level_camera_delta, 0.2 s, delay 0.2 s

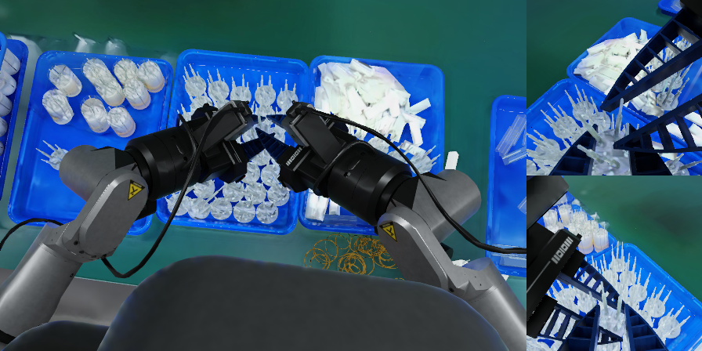R 8 761 247, -66 50 56, 65 0 76, 22. L -2 801 256, 74 53 43, 50 0 -87, 26. Camera 931, 0 98 22, 100 0 0

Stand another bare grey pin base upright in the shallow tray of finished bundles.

R539485477500500500506 L495500498500500500486
